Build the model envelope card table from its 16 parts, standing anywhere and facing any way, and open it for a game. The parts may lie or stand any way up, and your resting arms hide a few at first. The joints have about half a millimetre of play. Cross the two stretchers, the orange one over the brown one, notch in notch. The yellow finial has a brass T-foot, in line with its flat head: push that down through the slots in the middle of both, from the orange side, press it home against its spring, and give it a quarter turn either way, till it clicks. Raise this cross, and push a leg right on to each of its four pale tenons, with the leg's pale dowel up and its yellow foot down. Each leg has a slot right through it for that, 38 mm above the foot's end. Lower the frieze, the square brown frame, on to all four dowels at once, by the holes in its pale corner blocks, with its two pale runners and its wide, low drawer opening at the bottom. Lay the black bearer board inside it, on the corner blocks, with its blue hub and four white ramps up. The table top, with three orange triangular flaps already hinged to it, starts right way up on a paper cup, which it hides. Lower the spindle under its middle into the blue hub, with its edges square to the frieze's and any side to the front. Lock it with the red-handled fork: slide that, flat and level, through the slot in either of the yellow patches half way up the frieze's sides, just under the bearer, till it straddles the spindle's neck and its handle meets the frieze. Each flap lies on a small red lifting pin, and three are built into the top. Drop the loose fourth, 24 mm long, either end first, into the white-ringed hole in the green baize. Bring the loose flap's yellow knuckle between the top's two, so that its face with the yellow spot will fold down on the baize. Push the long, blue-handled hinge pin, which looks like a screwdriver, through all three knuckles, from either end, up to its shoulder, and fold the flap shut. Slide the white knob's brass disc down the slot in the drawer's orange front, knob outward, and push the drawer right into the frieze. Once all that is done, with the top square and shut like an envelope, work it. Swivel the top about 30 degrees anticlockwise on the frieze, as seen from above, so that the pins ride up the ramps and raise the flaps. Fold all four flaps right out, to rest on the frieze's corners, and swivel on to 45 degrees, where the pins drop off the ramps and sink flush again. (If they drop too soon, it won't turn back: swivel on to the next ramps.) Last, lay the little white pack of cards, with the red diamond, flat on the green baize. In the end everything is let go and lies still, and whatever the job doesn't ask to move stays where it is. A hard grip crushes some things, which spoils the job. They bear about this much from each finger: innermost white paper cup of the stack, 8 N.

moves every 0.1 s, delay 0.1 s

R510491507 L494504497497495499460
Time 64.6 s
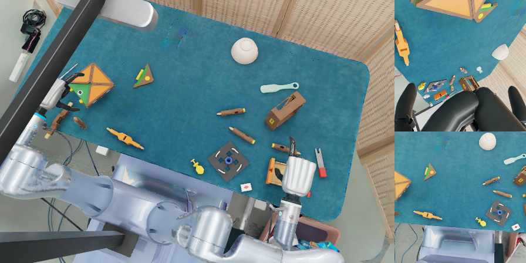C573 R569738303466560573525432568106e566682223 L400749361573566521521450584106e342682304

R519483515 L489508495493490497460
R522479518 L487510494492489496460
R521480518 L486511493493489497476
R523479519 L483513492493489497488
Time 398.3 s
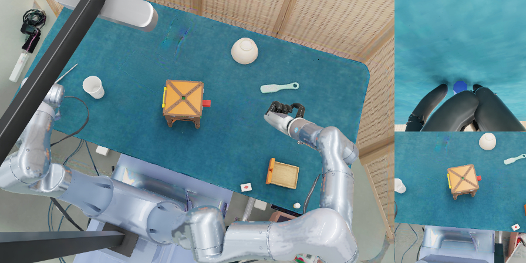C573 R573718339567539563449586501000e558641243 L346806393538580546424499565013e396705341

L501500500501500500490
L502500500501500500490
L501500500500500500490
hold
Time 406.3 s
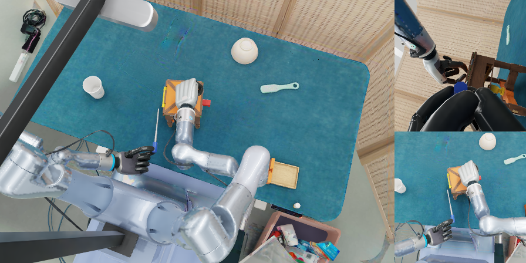C573 R497764364502598521474480594014e540713287 L466767316579482559525597497014e357705320

R500503498 L504502503
R500503498 L505501502
R500503498 L507500501
R500503498 L506500501
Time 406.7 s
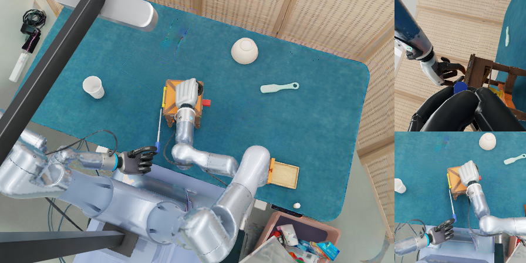C573 R497764364502598521474480594014e540713287 L468768316579482559525597496014e359707321

R500503498 L504500501
R500503498 L502500502
R500503498
R500503498
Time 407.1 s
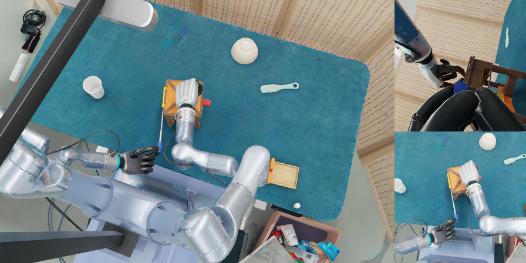C573 R497764364502598521474480594014e540713287 L469767316579482559525597496014e361707322

R500503498
R500503498
R500503498
R500503498
R500503498
R500503498
R500503498
R500503498
R500503498
R500503498
R500503498 L499500501
R500503498 L499499502499500501490
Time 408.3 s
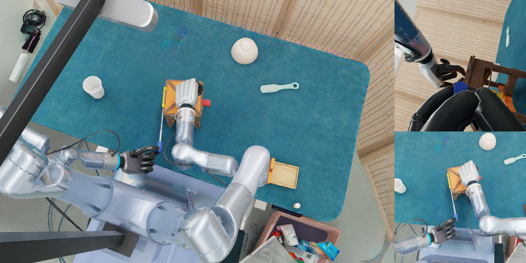C573 R497764364502598521474480594014e540713287 L469768317578482559525597496014e361707322

R500503498 L500499503
R500503498 L501499503
R500503498 L500500505
R500503498 L500500507
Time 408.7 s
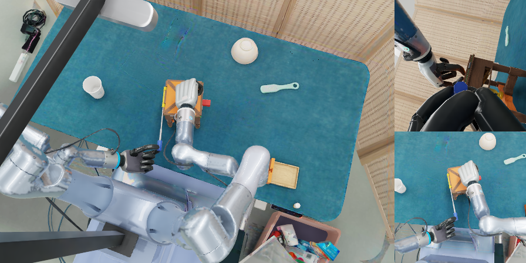C573 R497764364502598521474480594014e540713287 L469767318579483559525597495014e361706324

R500503498 L500500505
R500503498 L500501502
R500503498
R500503498
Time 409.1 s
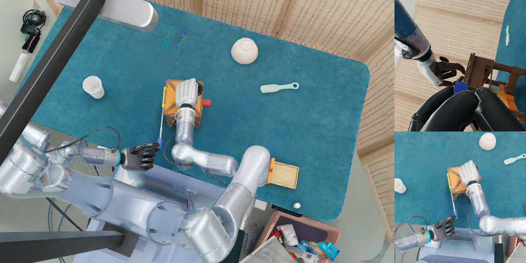C573 R497764364502598521474480594014e540713287 L469767320579483559525597496014e362705325

R500503498
R500503498
R500503498
R500503498
R500503498
R500503498
R500503498
R500503498
R500503498
R500503498
R500503498 L500500504
R500503498 L500500507
R500503498 L500500509
R500503498 L500500508
R500503498 L500500508
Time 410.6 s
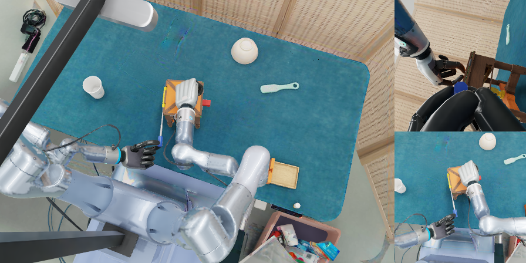C573 R497764364502598521474480594014e540713287 L469767322579483559525597495014e362703326

R500503498 L500500505
R500503498 L499500505
R500503498 L500500505
R500503498 L500500504
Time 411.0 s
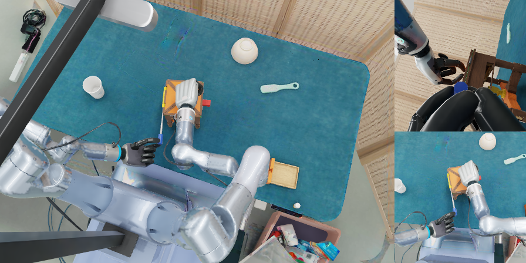C573 R497764364502598521474480594014e540713287 L469768324579483559525597495014e362702327

R500503498
R500503498
R500503498
R500503498
R500503498
R500503498
R500503498
R500503498
R500503498
R500503498
R500503498
R500503498
R500503498 L500500507
R500503498 L501500515
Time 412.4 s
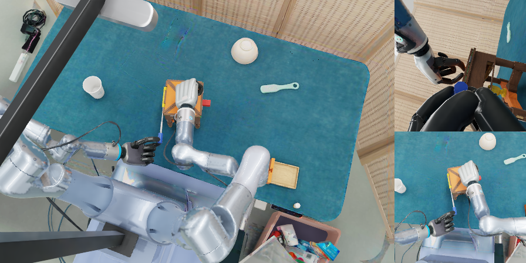C573 R497764364502598521474480594014e540713287 L469767325579483559525597495014e363701328

R500503498 L501500519
R500503498 L501500518
R500503498 L501500516
R500503498 L501500514
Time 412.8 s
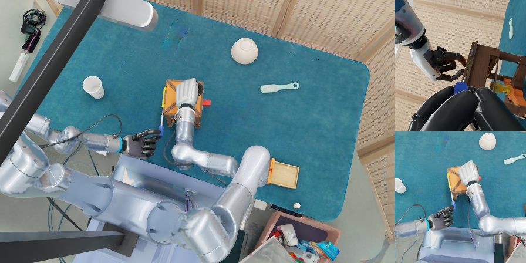C573 R497764364502598521474480594014e540713287 L470768333579483560525597496014e364698330

R500503498 L501500511
R500503498 L500500509
R500503498 L500500508
R500503498 L500500508
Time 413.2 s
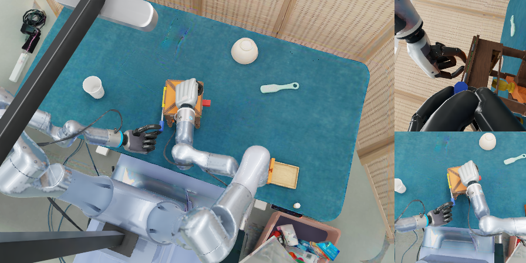C573 R497764364502598521474480594014e540713287 L470767337579483559525597495014e364696331

R500503498 L500500506
R500503498 L500500505
R500503498 L501500506
R500503498 L500500505
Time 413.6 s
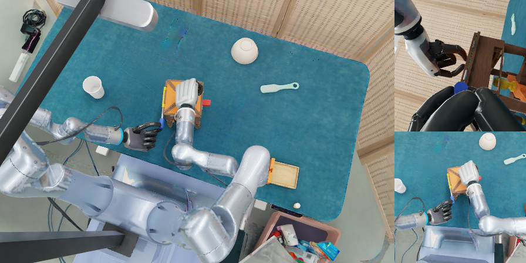C573 R497764364502598521474480594014e540713287 L470767339579483559524597495014e365695332

R500503498 L500500502
R500503498
R500503499
R500503499
R500503498
R500503498
R500503498
R500503498
R500503498
R500503498
R500503498
R500503498
R500503498 L500501501500500500522
R500503498 L500501501500500500522
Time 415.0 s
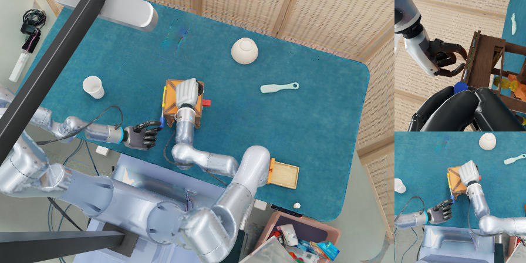C573 R497764364502598521474480594014e541713287 L470767339579483559525597495014e365695332

R499503498 L500500500500500500514
R499503498 L501499496500501500505
R500503498 L500500497
R500503498 L499501498
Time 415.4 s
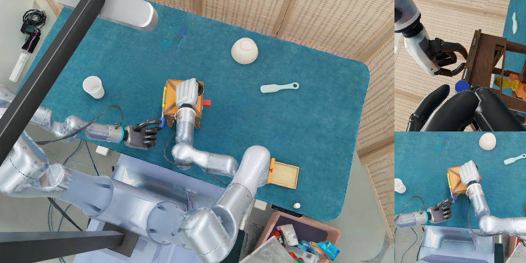C573 R497764364502598521474480594014e541712287 L470767340579483559524597496026e365695332

R500503498
R500503498
R500503498
R500503499
R500503499
R500503498
R500503498
R500503499
R500503499
R500503498
R500503498
R500503498
R500503498
R500503499
R500491498 L491502493
R500479498 L481504486
